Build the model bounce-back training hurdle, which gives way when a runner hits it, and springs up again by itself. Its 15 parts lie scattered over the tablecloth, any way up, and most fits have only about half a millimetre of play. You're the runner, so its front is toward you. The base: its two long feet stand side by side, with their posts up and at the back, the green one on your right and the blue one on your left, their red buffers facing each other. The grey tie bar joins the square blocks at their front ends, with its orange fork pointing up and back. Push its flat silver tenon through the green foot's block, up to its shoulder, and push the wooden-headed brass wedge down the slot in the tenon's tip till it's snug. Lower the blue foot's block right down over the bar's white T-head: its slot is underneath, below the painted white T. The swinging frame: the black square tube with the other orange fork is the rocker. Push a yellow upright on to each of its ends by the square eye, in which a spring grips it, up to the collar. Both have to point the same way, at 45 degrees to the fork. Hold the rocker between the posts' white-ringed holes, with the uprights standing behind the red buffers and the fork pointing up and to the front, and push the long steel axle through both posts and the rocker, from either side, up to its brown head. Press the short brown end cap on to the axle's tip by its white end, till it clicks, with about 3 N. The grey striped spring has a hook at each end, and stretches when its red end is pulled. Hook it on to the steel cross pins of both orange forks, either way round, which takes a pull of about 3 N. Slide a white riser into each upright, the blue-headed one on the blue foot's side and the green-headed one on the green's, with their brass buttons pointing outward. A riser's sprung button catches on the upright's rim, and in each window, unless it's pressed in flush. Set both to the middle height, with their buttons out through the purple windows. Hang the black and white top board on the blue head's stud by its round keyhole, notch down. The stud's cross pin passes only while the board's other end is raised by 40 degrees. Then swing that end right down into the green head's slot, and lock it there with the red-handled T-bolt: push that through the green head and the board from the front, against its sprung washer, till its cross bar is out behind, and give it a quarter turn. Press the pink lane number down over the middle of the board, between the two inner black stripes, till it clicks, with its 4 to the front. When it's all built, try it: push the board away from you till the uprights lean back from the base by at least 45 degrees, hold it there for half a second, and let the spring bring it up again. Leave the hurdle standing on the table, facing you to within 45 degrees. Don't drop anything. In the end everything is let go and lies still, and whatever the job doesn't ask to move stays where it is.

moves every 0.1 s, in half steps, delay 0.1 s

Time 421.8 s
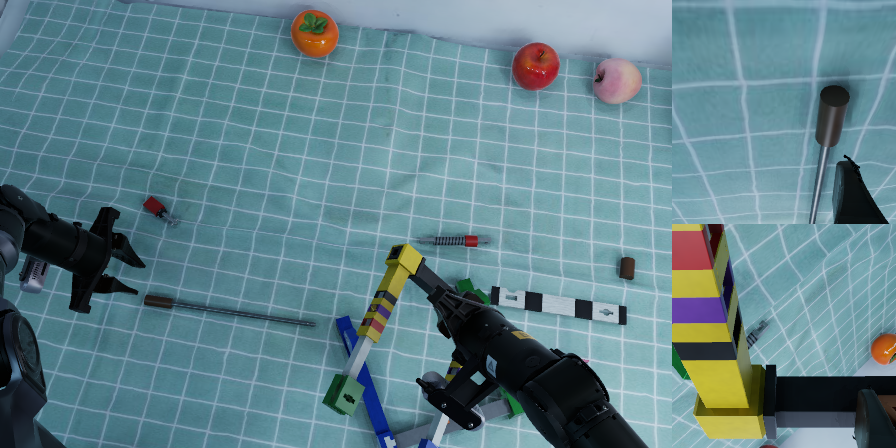C566 R529701315471573562431439539015 L427741337544590501514492599032

L503514483489498496500
L506512485491500497500
L506512487493500497500
L506512487493500497500
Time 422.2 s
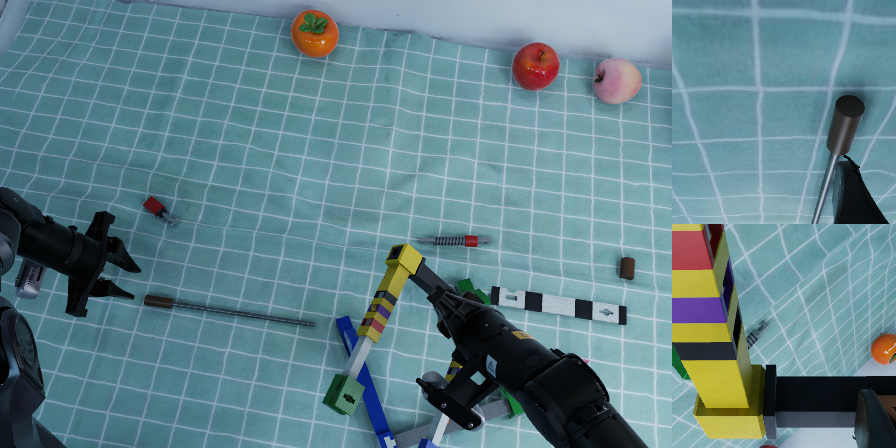C566 R529701315471573562431439539015 L426742336544590500512495599032

L504510489493500497500
L503506493
L501502496
hold
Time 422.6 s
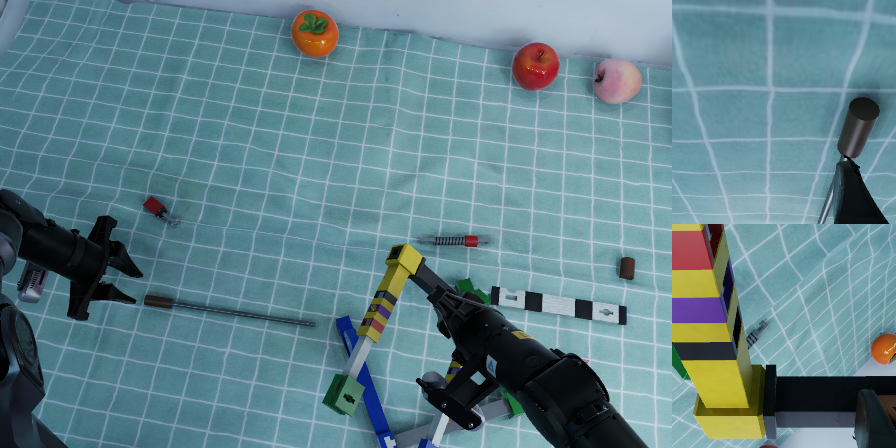C566 R529701315471573562431439539015 L427743335545589497512497599032

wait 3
L508512501
L516526499
L522538500
L525546506
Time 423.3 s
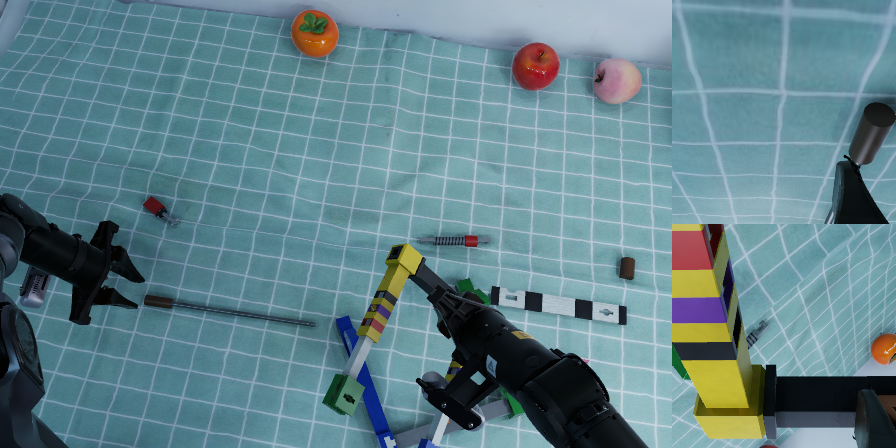C566 R529701315471573562431439539015 L427746333546589495511499599032

L526542508506502501500
L524538508506502501500
L520528509506502501500
L516522510
